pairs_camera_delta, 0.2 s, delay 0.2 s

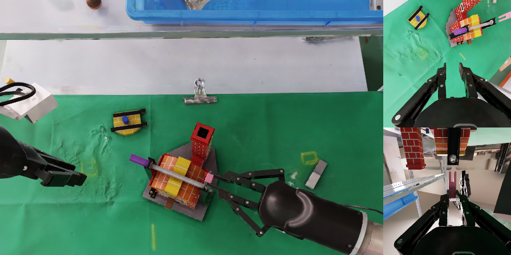R 38 91 692, -92 -33 19, -37 88 -30, 15. L -202 80 704, 45 30 84, 73 43 -53, 29. Camera 891, 0 -33 -94

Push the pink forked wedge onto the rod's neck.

R: position x=-1 y=+3 z=+6 rotation rx=-0.3 ry=-0.5 rz=+0.3 grip=-15 | L: position x=+0 y=+0 z=+0 rotation rx=+0.0 ry=+0.0 rz=+0.0 grip=+1
